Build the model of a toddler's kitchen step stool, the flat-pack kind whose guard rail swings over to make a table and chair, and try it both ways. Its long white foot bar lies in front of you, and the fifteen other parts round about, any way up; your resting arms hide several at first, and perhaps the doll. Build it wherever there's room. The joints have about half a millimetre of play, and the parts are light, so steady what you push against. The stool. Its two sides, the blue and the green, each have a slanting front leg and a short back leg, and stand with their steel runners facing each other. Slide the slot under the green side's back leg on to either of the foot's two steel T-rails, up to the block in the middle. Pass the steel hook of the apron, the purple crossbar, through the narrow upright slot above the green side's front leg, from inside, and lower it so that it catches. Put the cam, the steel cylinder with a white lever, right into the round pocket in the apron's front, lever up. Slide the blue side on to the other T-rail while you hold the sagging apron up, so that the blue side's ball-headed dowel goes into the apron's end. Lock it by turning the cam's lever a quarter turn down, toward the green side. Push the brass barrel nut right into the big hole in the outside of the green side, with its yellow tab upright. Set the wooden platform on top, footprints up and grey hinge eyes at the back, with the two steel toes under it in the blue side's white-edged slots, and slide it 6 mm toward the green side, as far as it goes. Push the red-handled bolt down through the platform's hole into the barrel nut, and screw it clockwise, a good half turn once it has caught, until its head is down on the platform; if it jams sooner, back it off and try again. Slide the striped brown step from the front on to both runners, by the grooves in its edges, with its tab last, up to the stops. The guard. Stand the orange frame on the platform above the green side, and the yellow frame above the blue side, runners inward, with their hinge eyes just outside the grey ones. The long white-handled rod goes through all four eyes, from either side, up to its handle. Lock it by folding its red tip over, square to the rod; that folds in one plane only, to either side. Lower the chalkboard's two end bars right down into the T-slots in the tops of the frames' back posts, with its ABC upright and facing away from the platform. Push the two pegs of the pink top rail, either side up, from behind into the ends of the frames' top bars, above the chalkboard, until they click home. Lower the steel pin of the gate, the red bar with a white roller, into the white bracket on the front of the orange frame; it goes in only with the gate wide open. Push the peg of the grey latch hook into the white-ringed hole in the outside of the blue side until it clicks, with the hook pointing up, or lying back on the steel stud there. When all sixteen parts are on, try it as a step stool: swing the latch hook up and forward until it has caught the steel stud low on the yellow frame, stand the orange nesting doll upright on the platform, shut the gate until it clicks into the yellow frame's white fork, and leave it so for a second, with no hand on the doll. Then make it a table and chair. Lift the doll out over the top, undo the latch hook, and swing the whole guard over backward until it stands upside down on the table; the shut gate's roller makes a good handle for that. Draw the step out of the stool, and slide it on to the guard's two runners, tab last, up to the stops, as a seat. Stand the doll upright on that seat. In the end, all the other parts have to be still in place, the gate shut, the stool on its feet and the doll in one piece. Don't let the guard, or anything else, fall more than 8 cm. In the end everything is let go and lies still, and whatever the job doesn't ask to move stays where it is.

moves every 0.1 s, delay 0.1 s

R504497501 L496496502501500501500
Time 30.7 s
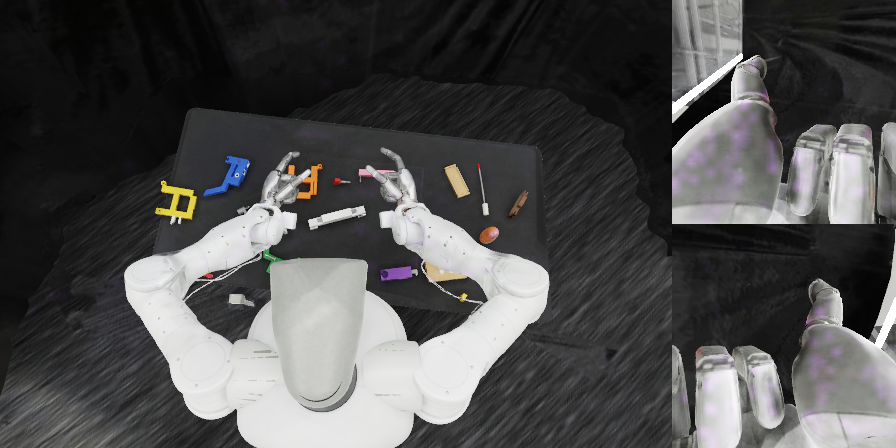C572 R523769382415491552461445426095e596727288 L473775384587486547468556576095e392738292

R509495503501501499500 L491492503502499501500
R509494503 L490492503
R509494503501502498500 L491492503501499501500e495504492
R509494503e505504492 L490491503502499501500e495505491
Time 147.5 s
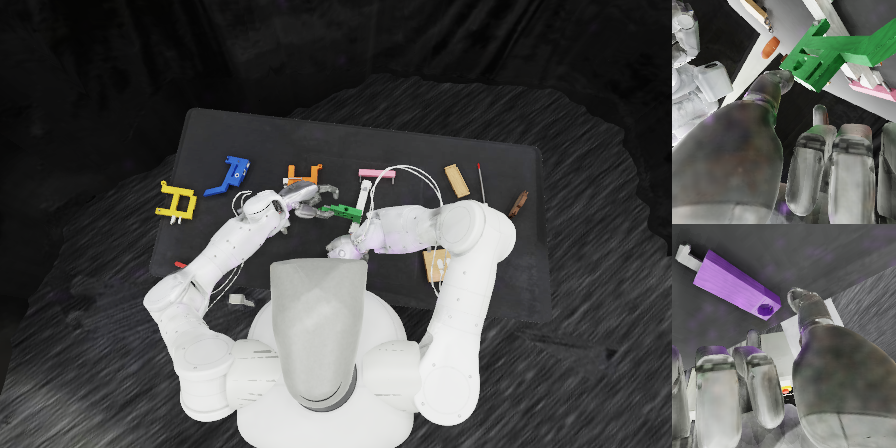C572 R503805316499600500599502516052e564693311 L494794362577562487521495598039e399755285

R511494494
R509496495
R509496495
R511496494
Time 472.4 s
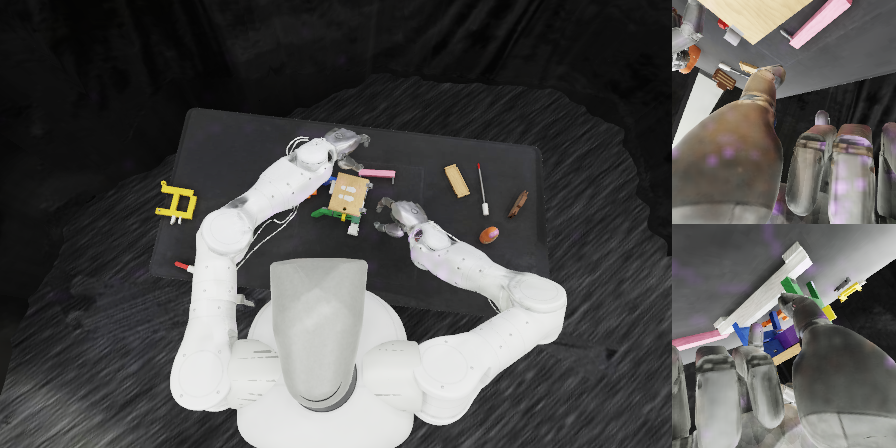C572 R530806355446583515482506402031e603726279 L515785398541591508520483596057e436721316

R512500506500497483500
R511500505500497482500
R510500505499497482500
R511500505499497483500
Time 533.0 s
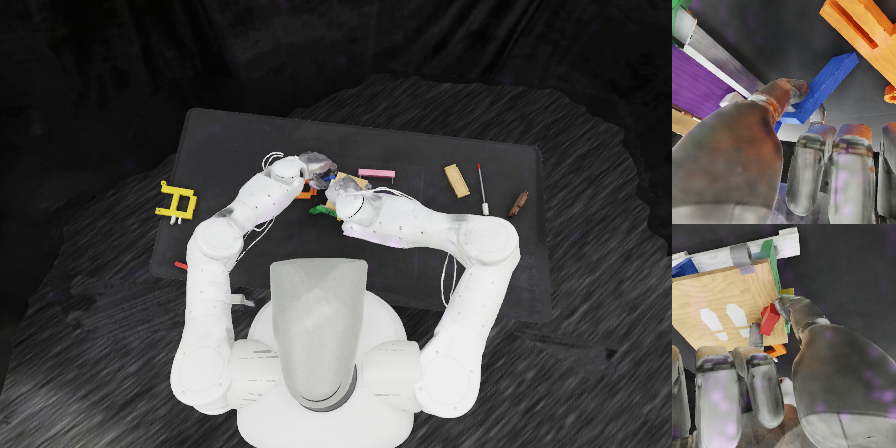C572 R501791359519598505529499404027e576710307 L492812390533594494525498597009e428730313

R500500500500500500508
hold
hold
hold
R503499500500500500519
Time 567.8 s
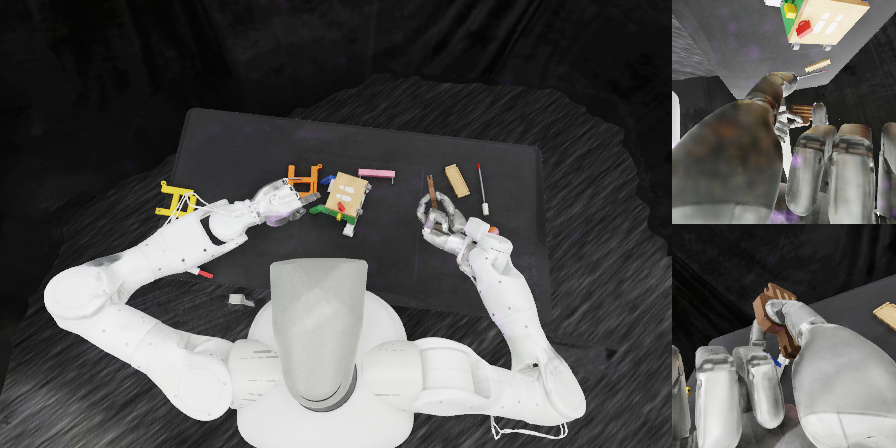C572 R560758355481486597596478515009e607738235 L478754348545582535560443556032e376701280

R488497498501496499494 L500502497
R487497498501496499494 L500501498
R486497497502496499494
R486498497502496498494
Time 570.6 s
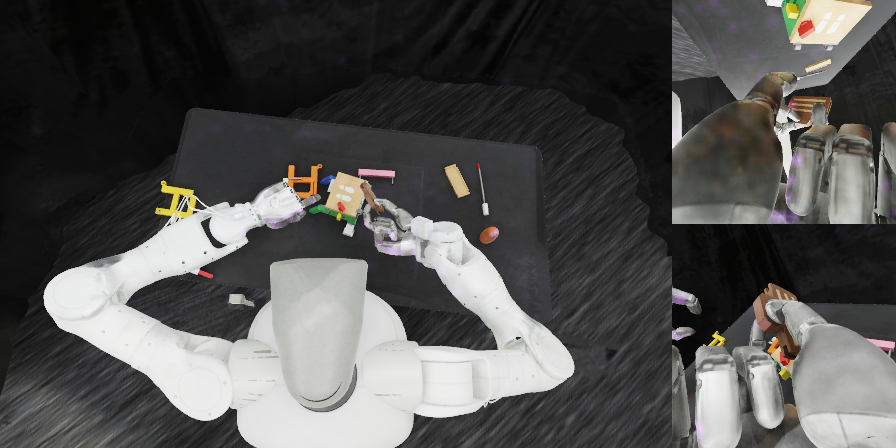C572 R519755349444478580580461545009e605741252 L478754347545582536560443556032e376702280

R486501498502496499494
R486501498502496499494
R486501497501496499494e499498510
R486500497501496499494e500496511
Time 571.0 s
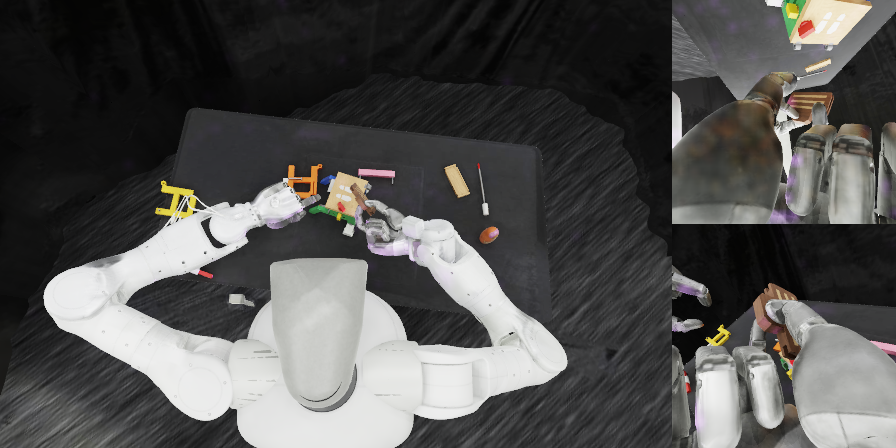C572 R513755348439478576576458549009e604743255 L478754347545582536560443556032e376702280

R488500498502497499494
R487502498502497499494
R486502498501497499494
R486502498501496499494e498498511
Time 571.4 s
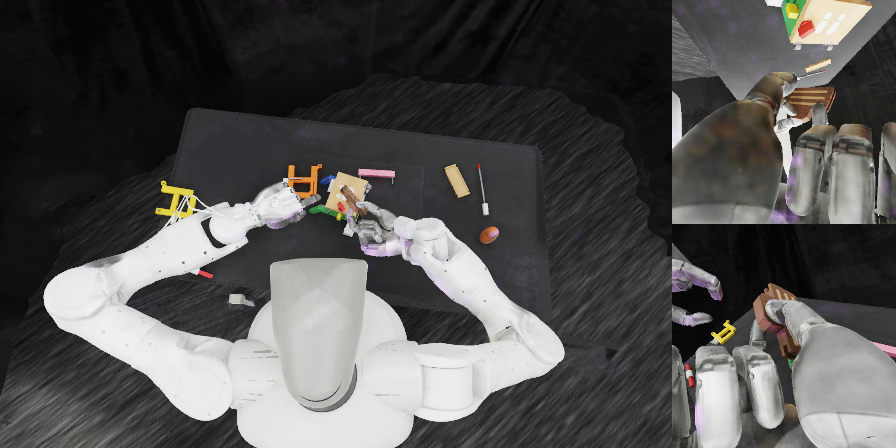C572 R508756347435478573573456552009e603744259 L478754347545582536560443556032e376702280

R486503498502496498494e499496512
R487502498502496498494
R487502497501496499494
R486502497501496499494
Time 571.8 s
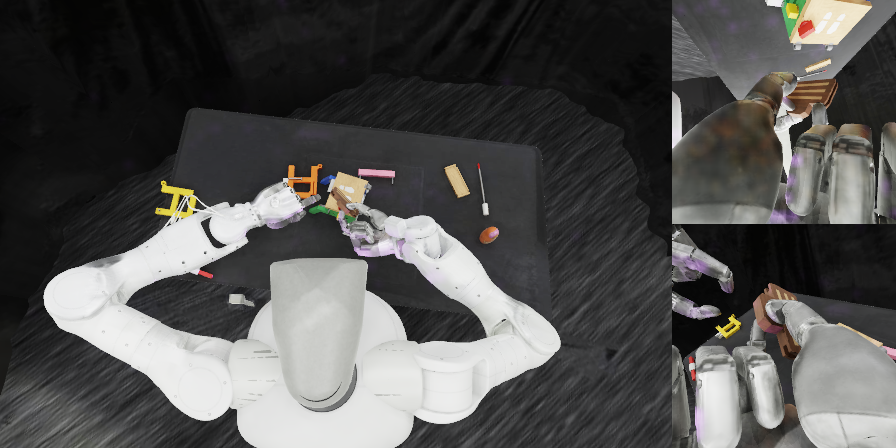C572 R501757346430478568568453556009e601744264 L478754347545582536560443556032e376702280

R487502498502497499494
R488503498502497499494e498496511
R489503498501497499494e499494512
R491503499501498499494
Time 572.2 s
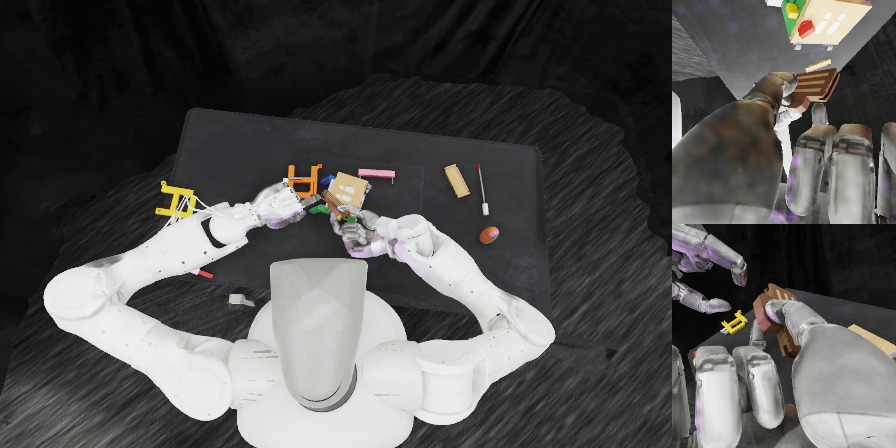C572 R497758345427478564565451558009e599744267 L478754347545582536560443556032e376702280

R491503498501498499494
R491503498501497499494
R492503499
R493502499501498500494e499495508
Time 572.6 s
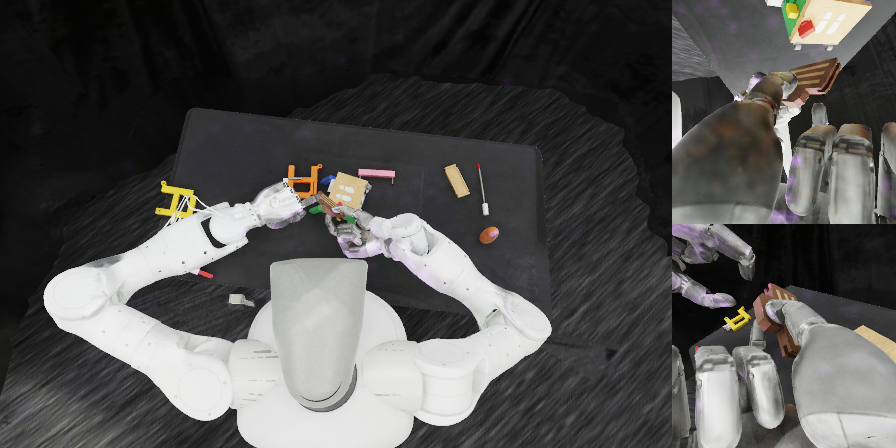C572 R493760344424478562563449559009e598744269 L478754347545582536560443556032e376702280

R494502499e500493509
R496502500501499499494
R495502499
R495501499500498500494
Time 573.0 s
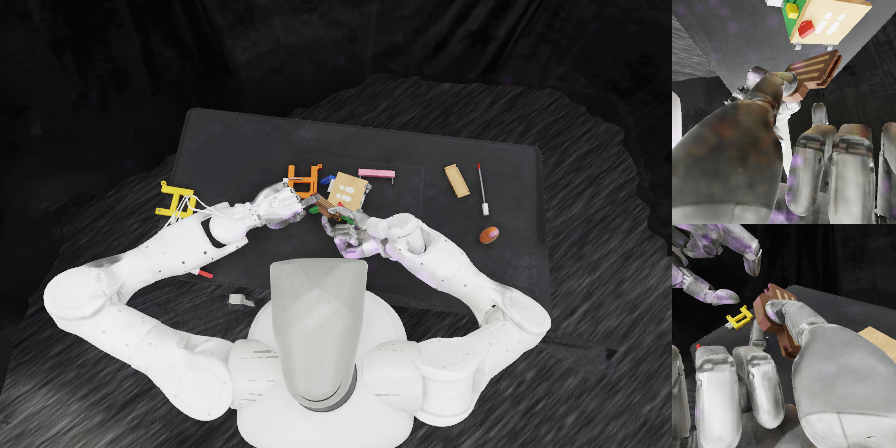C572 R491761344423478560561448560009e598743272 L478754347545582536560443556032e376702280

R496501500
R496501500
R497501499501499499494e501495505
R498502499e502493506
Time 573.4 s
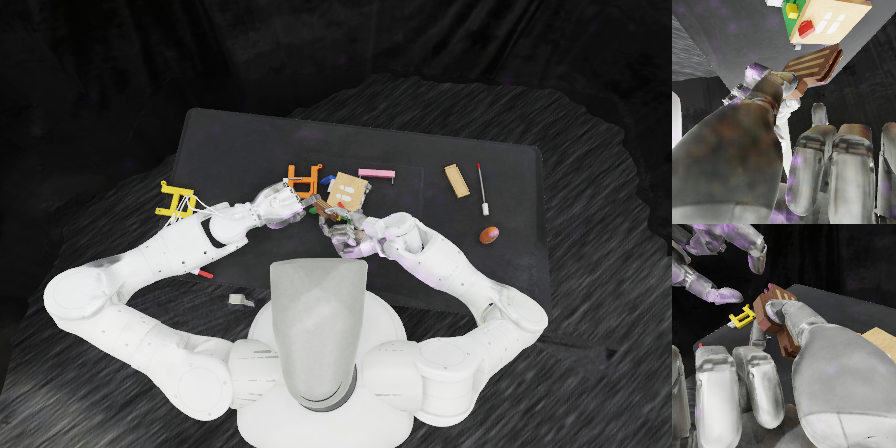C572 R489761344422478558560448561009e597744273 L478754347545582536560443556032e376702280

R498501500
R497501500
R497501500500499500494
R497502500
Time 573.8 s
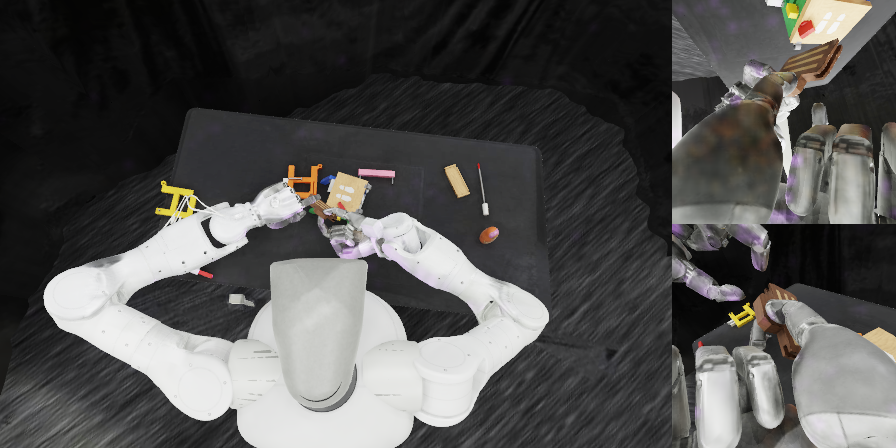C572 R488762344421479558559447561009e597743274 L478754347545582536560443556032e376702280

R496502499501499500494
R496502499
R497501499500499500494e500495506
R497501500e500494506
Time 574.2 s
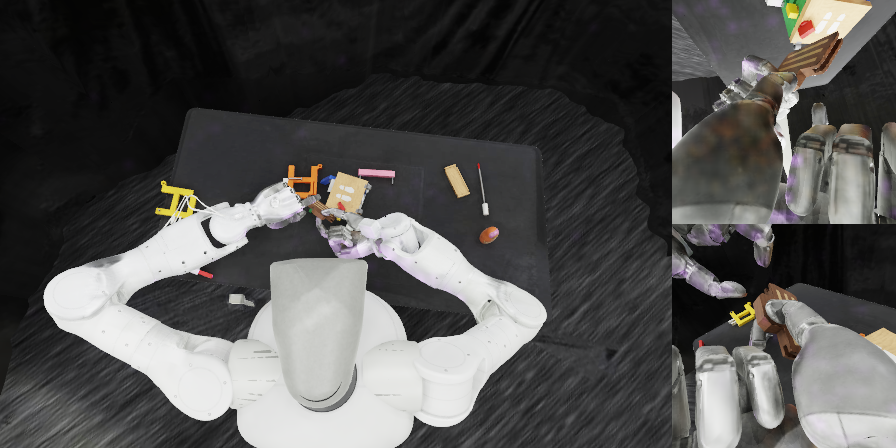C572 R486763343421478557558447562009e596743275 L478754347545582536560443556032e376702280

R499500501
hold
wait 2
L501504501500500499500
L501507501500500498500
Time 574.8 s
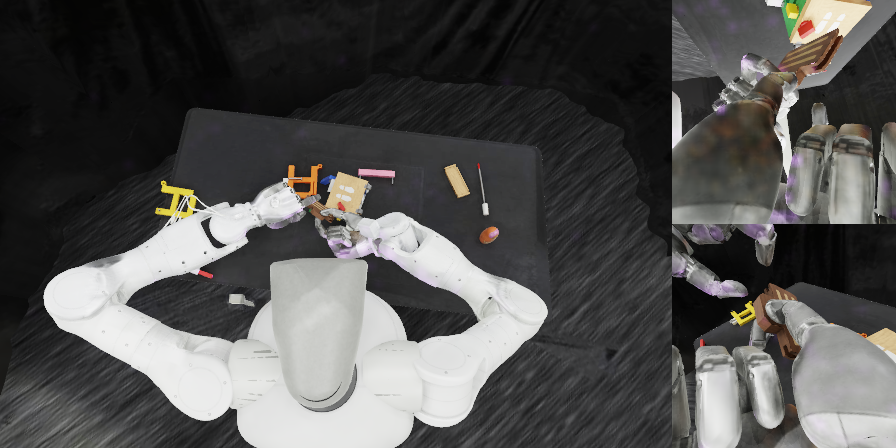C572 R486763343420479556558447562009e596742277 L478754347545582536560442556032e376702280

L502508501
L503508502
L503508502
L502507501
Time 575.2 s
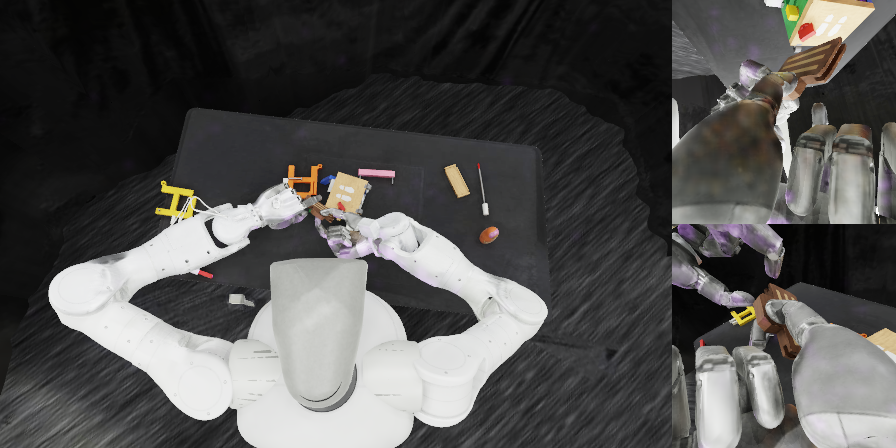C572 R486763343420478556558447562009e596742277 L479758347546581536559442556032e377703282

L502506501
L502505502
L501505501
L501503501
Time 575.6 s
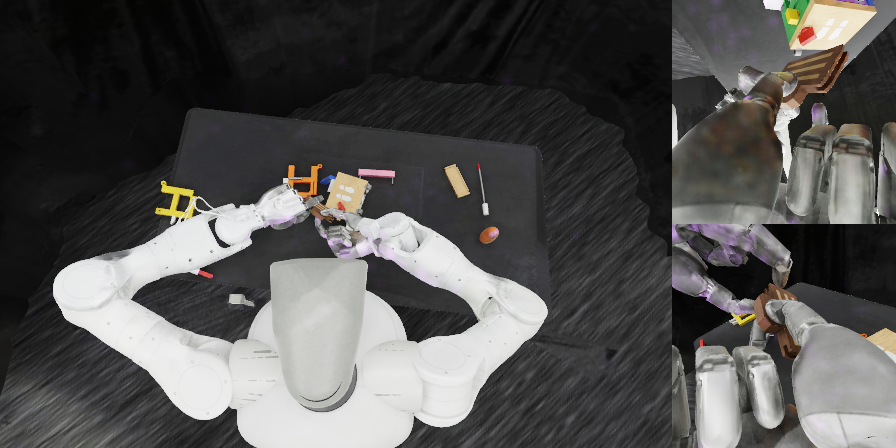C572 R486763343420478556558447562009e596742277 L480760348546581536559442556032e378703284

L501503501
L501503501
L501503501
L502503501
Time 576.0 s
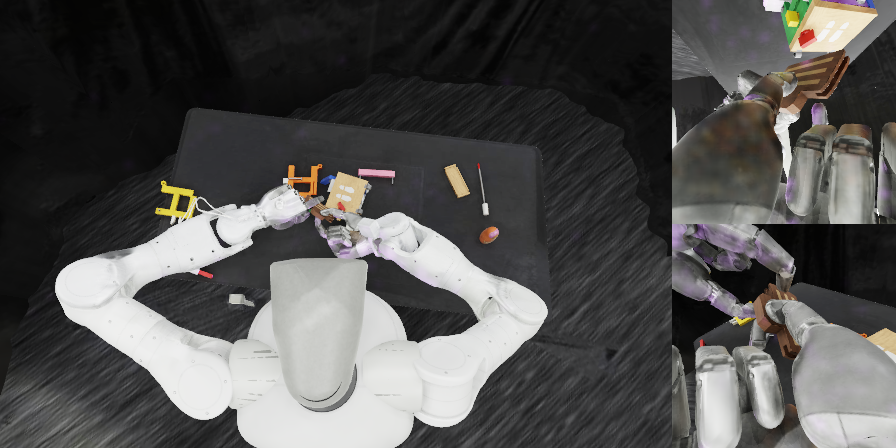C572 R486763343420478556558447562009e596742277 L480761348546581536559442556032e378704285

L502504501
L501504501
L501503501
L501502500
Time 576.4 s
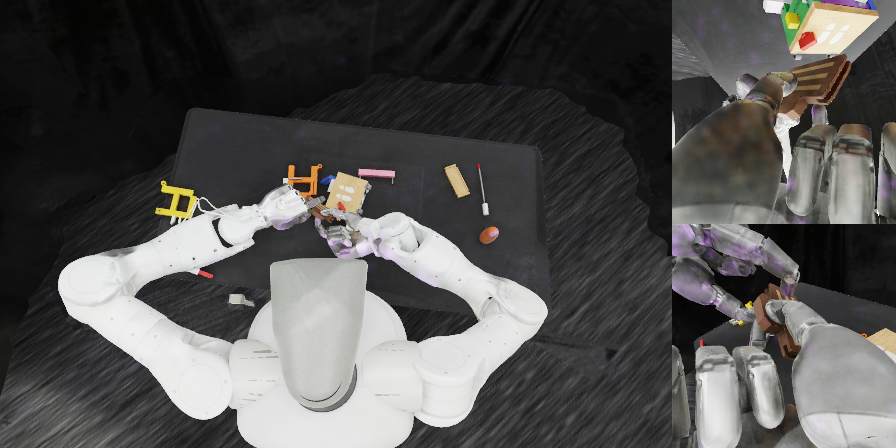C572 R486763343420478556558447562009e596742277 L481763349546581536559442556032e379704286

L502502500500500499491
L502502500500500499491
L502502500500500500489
L503501500500500500494
